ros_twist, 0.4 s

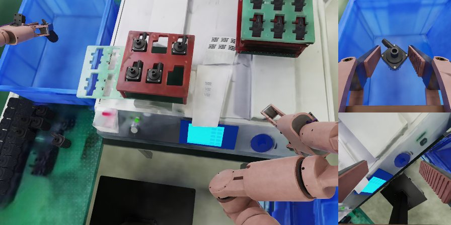R 390 -454 255, 29 -1 -96, -67 -72 -19, 81. L 706 341 196, 74 -3 -67, -4 -100 0, 49. Camera 202 -239 875, 31 11 -94, 14 -99 -7

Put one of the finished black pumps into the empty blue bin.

right_twist: {linear: {x: 0.000, y: 0.000, z: 0.000}, angular: {x: 0.00, y: 0.00, z: 0.00}}
right_gripper: {position: 0.081}
left_twist: {linear: {x: 0.037, y: 0.048, z: -0.163}, angular: {x: 0.00, y: -0.02, z: 0.05}}
left_gripper: {position: 0.006}
